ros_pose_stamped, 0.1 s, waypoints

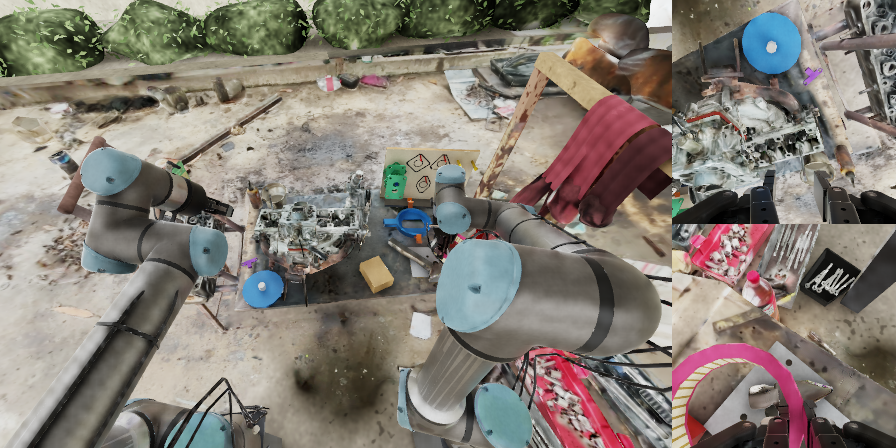R 463 -357 106, -18 -12 -98, -54 84 0, 14. L 479 285 377, 48 -23 -85, 42 91 0, 35. Camera -43 26 924, 63 -4 -77, -8 -100 -2
right_pose: {position: {x: 0.4629, y: -0.3568, z: 0.1064}, orientation: {x: 0.281, y: -0.953, z: 0.033, w: 0.107}}
right_gripper: {position: 0.0141}
left_pose: {position: {x: 0.4794, y: 0.2846, z: 0.3770}, orientation: {x: 0.209, y: 0.938, z: -0.061, w: 0.270}}
left_gripper: {position: 0.0347}

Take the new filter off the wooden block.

right_pose: {position: {x: 0.4312, y: -0.4587, z: 0.0986}, orientation: {x: 0.303, y: -0.946, z: 0.037, w: 0.111}}
right_gripper: {position: 0.0000}
left_pose: {position: {x: 0.4795, y: 0.2846, z: 0.3774}, orientation: {x: 0.208, y: 0.938, z: -0.060, w: 0.271}}
left_gripper: {position: 0.0344}
